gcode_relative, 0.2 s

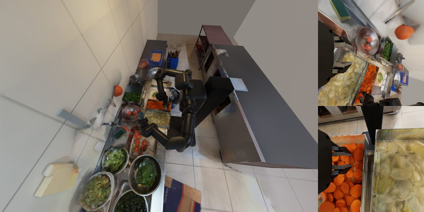R 195 -67 29, -10 -5 -99, 99 0 -10, 30. L 448 240 231, 30 -64 -71, -91 -43 0, 49. Camera 239 648 1185, 4 -53 -85, -99 -10 1

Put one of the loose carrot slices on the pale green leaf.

T1 G91 G1 X0.1 Y0.4 Z0.5 A0.0 B0.3 C0.0 S21.9
T2 G91 G1 X0.0 Y0.0 Z0.0 A0.0 B0.0 C0.0 S50.3
